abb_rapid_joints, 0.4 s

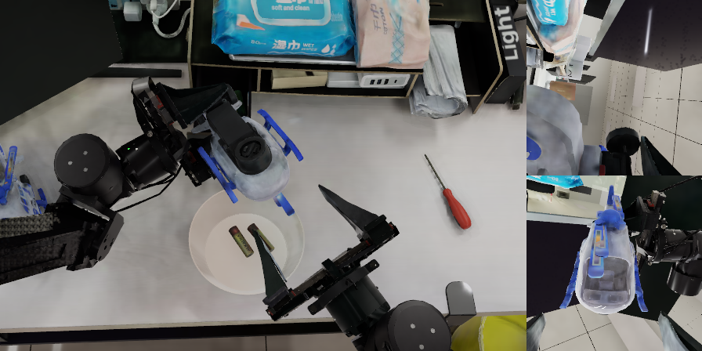R joints 48 68 12 64 16 162, 263 -77 218, 84 54 10, -50 83 -26, 86. L joints -28 111 52 72 33 -110, 406 -7 218, 48 -86 19, 13 28 95, 67. Camera -5 -2 849, 45 -6 -89, -4 -100 5
T_ROB_R: MoveAbsJ [48.3,68.2,11.7,63.8,16.1,162.3], vmax, fine, tool0;
T_ROB_R: g_MoveTo 86.3;
T_ROB_L: MoveAbsJ [-27.8,110.6,52.0,71.8,33.0,-109.6], vmax, fine, tool0;
T_ROB_L: g_MoveTo 66.6;

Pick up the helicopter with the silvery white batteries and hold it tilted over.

T_ROB_R: MoveAbsJ [48.7,68.5,11.4,65.4,16.8,162.4], vmax, fine, tool0;
T_ROB_R: g_MoveTo 87.7;
T_ROB_L: MoveAbsJ [-27.8,110.1,52.6,73.6,31.9,-110.0], vmax, fine, tool0;
T_ROB_L: g_MoveTo 25.8;
